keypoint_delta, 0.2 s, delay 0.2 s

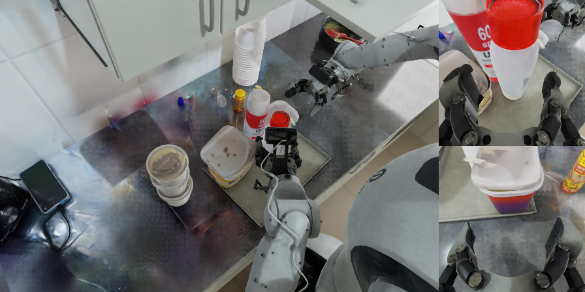R 267 755 620, -74 37 -56, -60 0 80, 107. L 158 664 413, 2 32 95, 100 -1 -2, 90. Camera 820, 1 85 52, 100 -1 0

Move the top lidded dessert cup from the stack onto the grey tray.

R500500500502500496497500503 L413447455510513497480512492
